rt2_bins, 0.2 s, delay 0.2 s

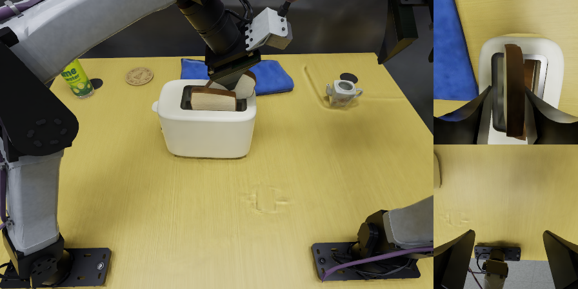R 275 -347 316, 44 3 -90, 4 -100 -2, 87. L 333 -51 223, 15 -52 -84, -98 5 -20, 36. Camera -81 -9 557, 58 -1 -82, -2 -100 0

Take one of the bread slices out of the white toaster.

0 128 128 128 128 128 128 0 128 128 128 128 128 128 206
